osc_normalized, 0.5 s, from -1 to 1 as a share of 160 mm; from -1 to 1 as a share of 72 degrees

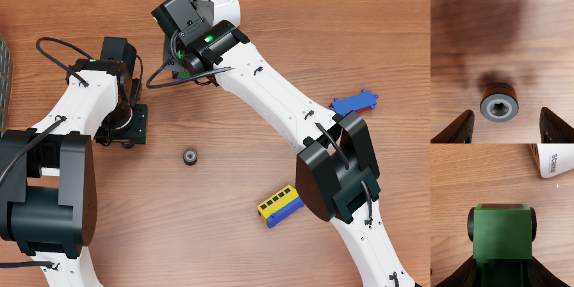R 493 85 108, 51 16 -85, -3 -98 -20, 31. L 350 207 34, -3 0 -100, -6 -100 0, 45. Camera 24 60 916, 33 -3 -94, -4 -100 2

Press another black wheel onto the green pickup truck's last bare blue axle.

[0.059, 0.013, -0.160, -0.048, 0.006, 0.014, 1.00, -0.004, -0.001, -0.004, 0.000, 0.000, 0.000, 0.08]
